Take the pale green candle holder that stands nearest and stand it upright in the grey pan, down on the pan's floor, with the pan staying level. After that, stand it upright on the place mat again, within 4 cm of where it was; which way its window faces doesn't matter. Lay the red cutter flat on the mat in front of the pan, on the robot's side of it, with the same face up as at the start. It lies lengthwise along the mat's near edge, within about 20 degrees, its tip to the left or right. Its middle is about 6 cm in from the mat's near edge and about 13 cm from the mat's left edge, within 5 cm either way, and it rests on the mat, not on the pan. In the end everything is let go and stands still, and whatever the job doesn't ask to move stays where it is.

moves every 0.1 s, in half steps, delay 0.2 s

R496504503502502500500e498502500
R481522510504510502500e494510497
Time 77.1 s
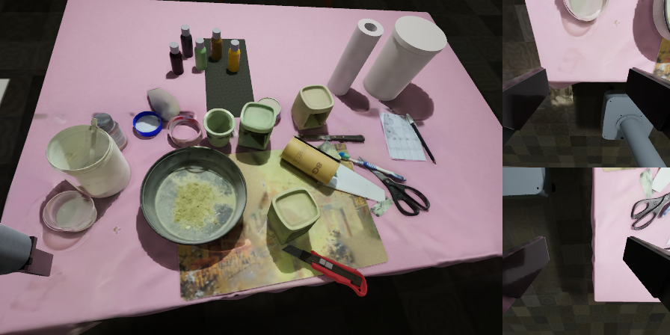C562 R639600267500600498490502599087e705557224 L431609260497600501599503514087e435588194

R463538520507518507500e489518495
R446552528511526509500e483526490
R430562532515532512500e479532489
R417566534518534518500e478536485
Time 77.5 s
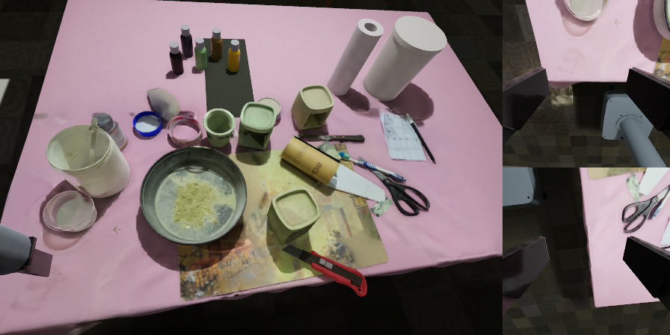C562 R633604272496600505500495600087e703559223 L431609260497600501599503514087e435588194

R407568535519534523500e474538481
R398564530519536525500e470540480
R386558522518534530500e468542478
R381548515516530534500e469542476
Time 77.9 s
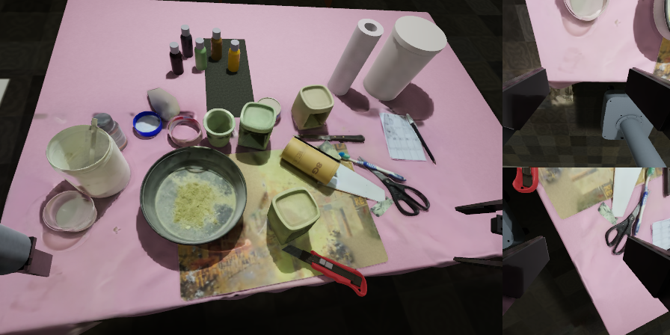C562 R613617281484596524529481594087e698566220 L431609260497600501599503514087e435588194

R381538503513528538500e469540474
R378526493513522540500e471536472
R381516481509518539500e471534474
R393508473505514537500e473530476
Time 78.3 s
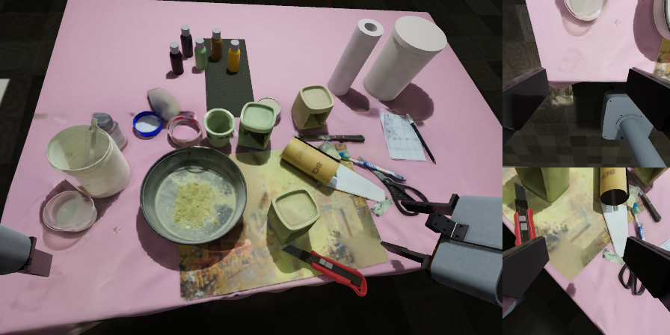C562 R587624286465583543555481581087e692574216 L431609260497600501599503514087e435588194

R403500468504508535500e477526477
R424498466501504528500e480522479
R445498473500504520500e484516484
R468502482499502512500e489510491
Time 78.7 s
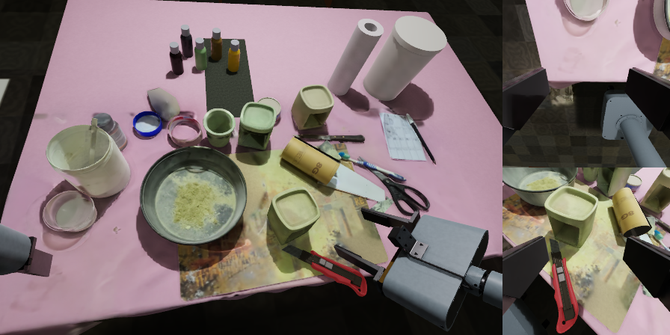C562 R564623281447568551566495575087e687579211 L431609260497600501599503514087e435588194

R489508491e497504496
R500510496
R502508496
R502508496
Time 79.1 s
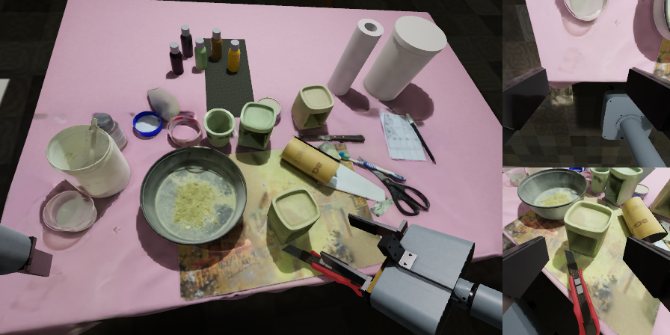C562 R558622278442563552567500574087e686581210 L431609260497600501599503514087e435588194

R500508498
R500508498
R502506498
R500504498
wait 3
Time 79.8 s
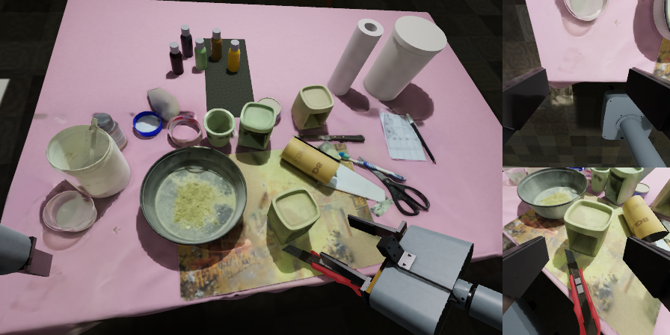C562 R558623278443564552567500574087e685581210 L431609260497600501599503514087e435588194

hold
R500504500500502500500e498502500
R500512498498506498500e494502503
R500526496497510496500e487502508
R499532496497514496500e482502512
R498536498496516498500e478502513
R498536500498518498500e474502517
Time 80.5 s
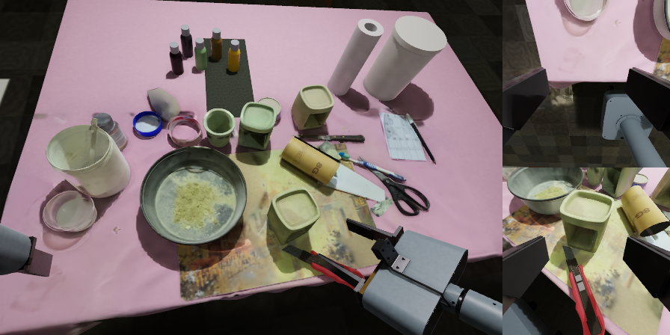C562 R558627278447566554572500570087e683582211 L431609260497600501599503514087e435588194

R500534500500522498500e470502518
R498526502504524499500e467502520
R495518505506522501500e467500522
R495508507510520503500e471498521
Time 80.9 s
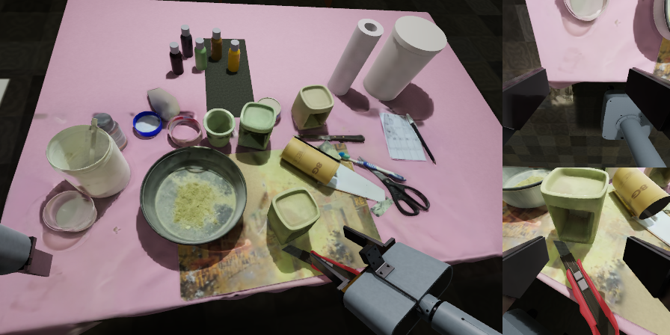C562 R559635278458567561582500557087e678582214 L431609260497600501599503514087e435588194

R495500511511518505500e473498519
R491494509513514508500e476498517
R493490509511512507500e480498516
R493492507509508505500e483498510
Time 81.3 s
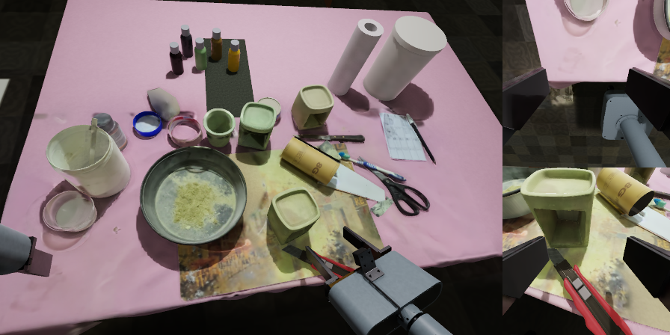C562 R558637280466561571590499543087e672582218 L431609260497600501599503514087e435588194

R494494503506504503500e489500507
Re496500503
hold
hold
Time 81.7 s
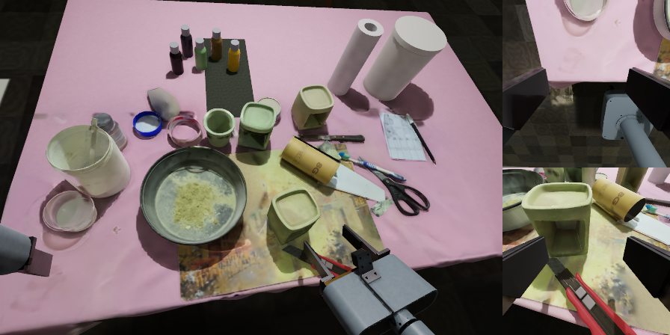C562 R557636281468556576592500538087e669582220 L431609260497600501599503514087e435588194

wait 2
R497506508500502500489
R494512513500502500489
R494514517500502500485
R494514519500502500487
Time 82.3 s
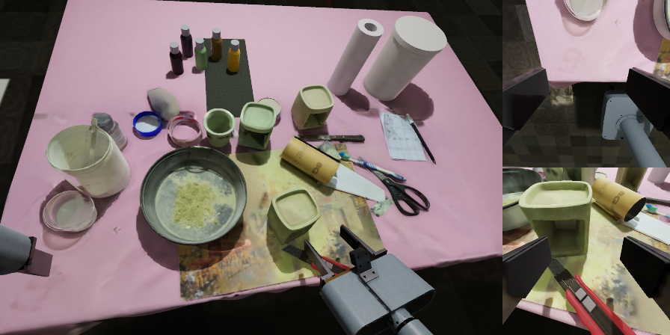C562 R557637282469556577593500537079e668582220 L431609260497600501599503514087e435588194

R492514519500500500489
R492514519500500500492
R492514519500502500493
R492512519500500500495
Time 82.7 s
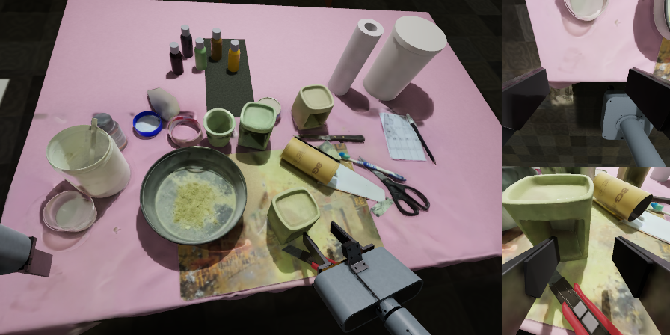C562 R555640286470556577593500537060e666582221 L431609260497600501599503514087e435588194

R492512519500500500495
R493512521
R491512521500500500495
R493512521
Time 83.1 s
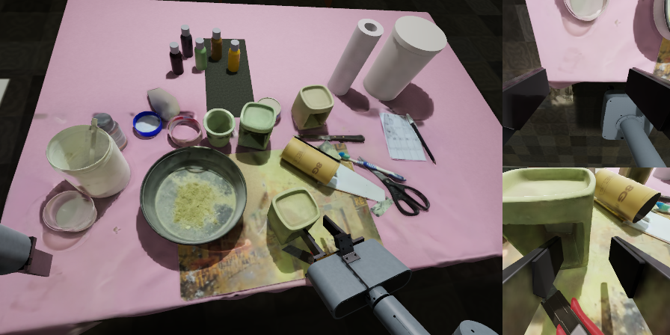C562 R554643290470556577593500536053e663583222 L431609260497600501599503514087e435588194

R494512519
R494512517
R494508513
R495508511
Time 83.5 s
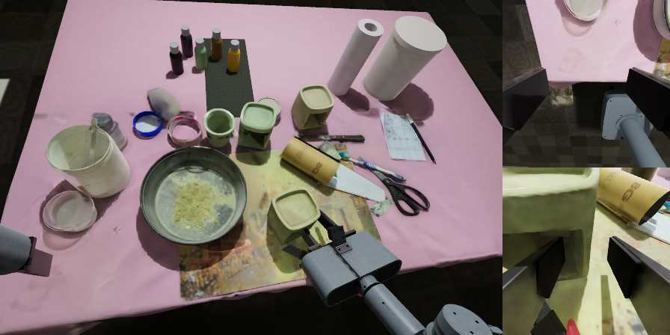C562 R552645295470556577593500537049e661582223 L431609260497600501599503514087e435588194

R497504506500500500460
R500500502500500500460
R500500500500500500469
R500500500500500500487
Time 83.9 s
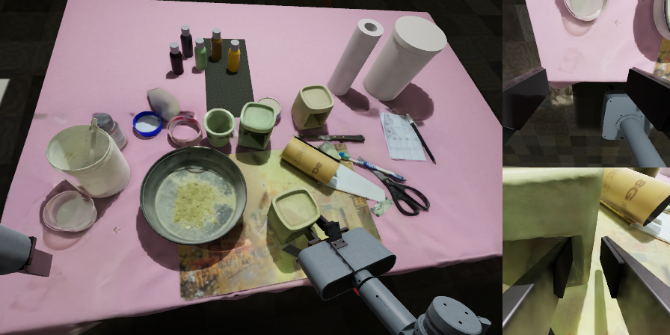C562 R551647297470556577593500537022e659582223 L431609260497600501599503514087e435588194

R500500500500500500488
R500500500500500500488
R500500500500500500488
R500490500
R502482500
R500478502
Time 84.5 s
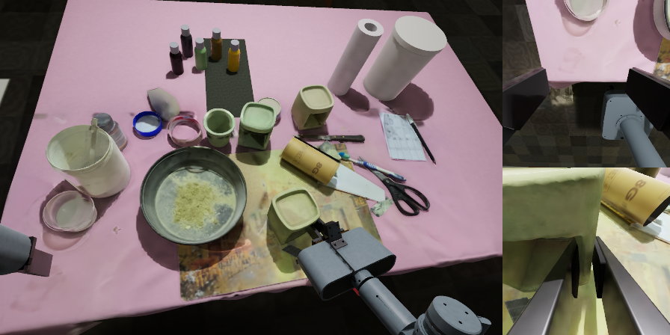C562 R551647296470556577593500536012e659582224 L431609260497600501599503514087e435588194

R500474502
R498474500
R498474502
R500474502
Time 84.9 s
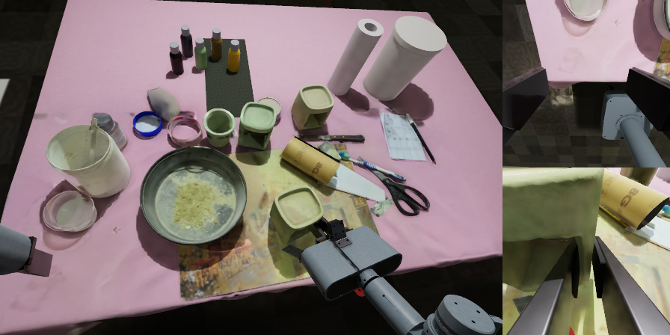C562 R552643296471557577593499536012e660581225 L431609260497600501599503514087e435588194

R500474502
R498474502
R498472502
R500472502
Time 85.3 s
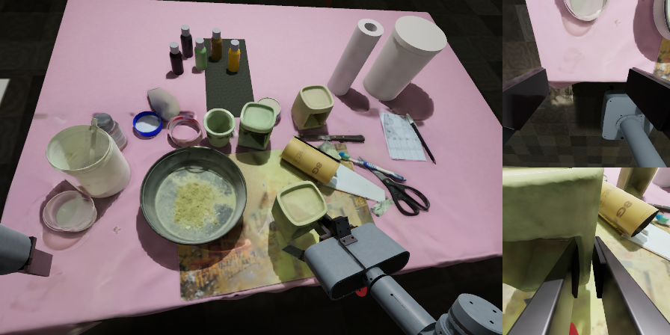C562 R552638296471557577593499536012e661580226 L431609260497600501599503514087e435588194

R500474502
R500474502
R498474500
R498474500
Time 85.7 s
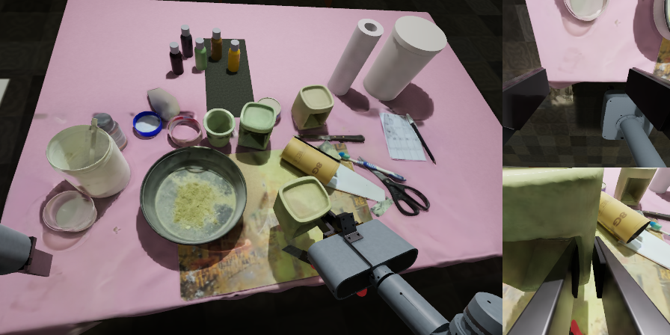C562 R552632296471557577593499536012e662578228 L431609260497600501599503514087e435588194

R500474502
R500474502
R498476502
R498486502
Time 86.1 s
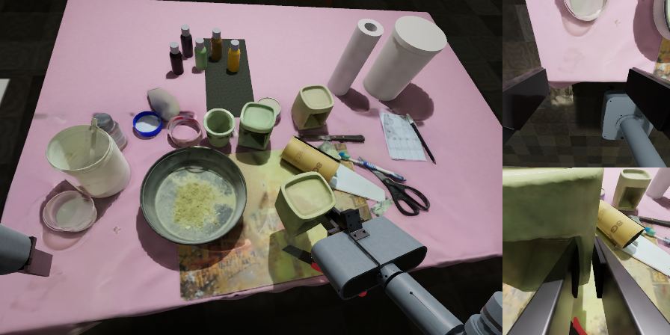C562 R552627296471557577593499536012e662577230 L431609260497600501599503514087e435588194

R500496502
hold
hold
hold
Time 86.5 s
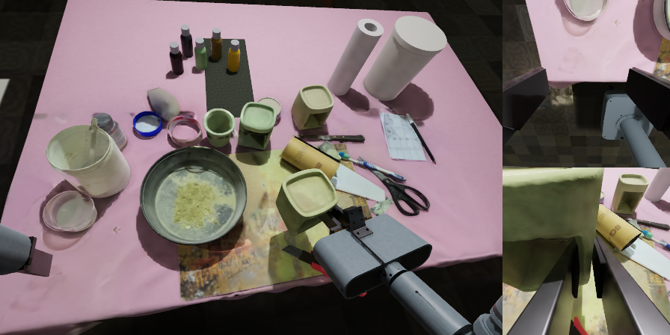C562 R552625296471557577593499536012e661576231 L431609260497600501599503514087e435588194

R487500504e492502501
R456504517502496500490e465504506
R416506530502490500490e436504510
R387506536500488500490e410502511
R367504534500486502490e390496511
R356500526500486502490e384490508
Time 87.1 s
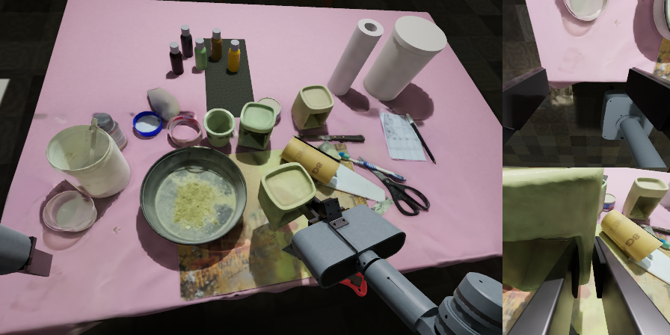C562 R539626301467557576591498541012e652577232 L431609260497600501599503514087e435588194

R359496517500486500490e383484502
R376494509498486500490e400482498
R403496502498490502490e422484496
R444496499500494502490e456488497
